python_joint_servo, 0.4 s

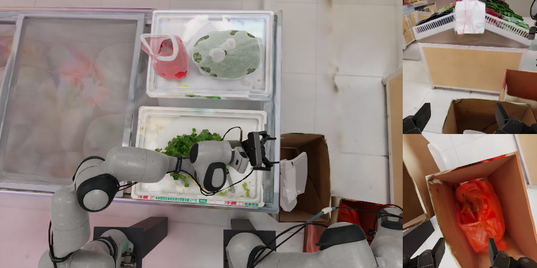R joints -63 31 -19 -123 19 151 -74, 65 -855 16, 0 1 -100, -40 -92 -1, 62. L joints -5 60 -64 -108 -10 192 69, 411 -405 218, 7 -89 -46, -100 -8 0, 89. Camera 288 -206 1403, 16 8 -98, 1 -100 -8
right.servo_j([-1.097, 0.533, -0.328, -2.155, 0.340, 2.634, -1.292])
right.gripper.move(0.062)
left.servo_j([-0.089, 1.048, -1.110, -1.878, -0.183, 3.352, 1.199])
left.gripper.move(0.089)

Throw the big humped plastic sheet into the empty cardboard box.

right.gripper.move(0.063)
left.servo_j([0.108, 1.005, -1.198, -2.030, -0.166, 3.325, 1.218])
